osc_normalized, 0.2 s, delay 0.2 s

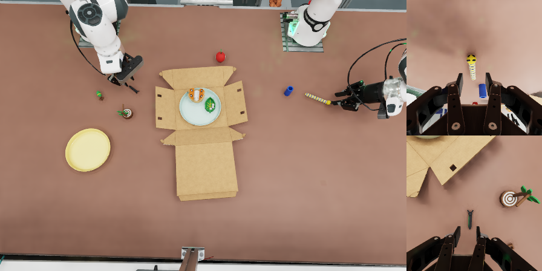R 310 -306 75, 1 0 -100, 80 -60 1, 37. L 374 589 62, -24 -54 -80, 90 -44 3, 42. Camera 838 29 927, -32 -1 -95, -2 100 0

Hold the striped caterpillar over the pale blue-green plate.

[0.000, 0.000, 0.000, 0.000, 0.000, 0.000, 0.19, -0.002, 0.006, -0.001, 0.003, 0.004, 0.011, 0.04]
